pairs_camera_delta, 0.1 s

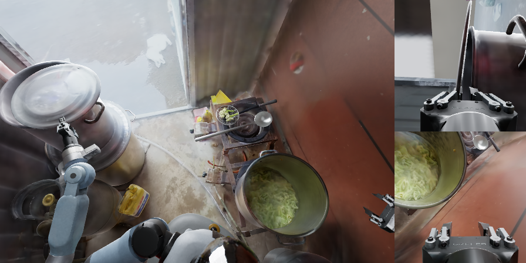R 572 232 644, 21 -5 98, 43 -89 -14, 50. L -571 -66 825, -50 -77 40, 1 46 89, 13. Camera 1155, 0 -44 -90

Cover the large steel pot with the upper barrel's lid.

R: position x=+0 y=+0 z=+0 grip=+1 | L: position x=+32 y=-12 z=-24 rotation rx=+1.4 ry=+1.4 rz=+5.0 grip=-13
